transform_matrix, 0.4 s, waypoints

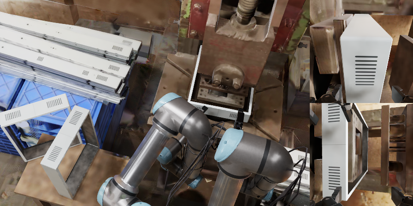R 526 -116 319, 97 -4 -23, 23 0 97, 87. L 578 28 226, 86 -50 3, -2 1 100, 87. Camera -392 69 1784, 53 11 -84, 21 -98 0
right matrix: 0.044 0.233 0.972 0.526 0.999 -0.004 -0.044 -0.116 -0.007 0.972 -0.233 0.319; gripper: 0.087
left matrix: 0.502 -0.024 0.864 0.578 0.865 0.010 -0.502 0.028 0.003 1.000 0.025 0.226; gripper: 0.087

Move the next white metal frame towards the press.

right matrix: 0.044 0.232 0.972 0.527 0.999 -0.004 -0.044 -0.116 -0.006 0.973 -0.232 0.319; gripper: 0.088
left matrix: 0.186 0.275 0.943 0.526 0.941 0.226 -0.252 0.104 -0.283 0.934 -0.217 0.335
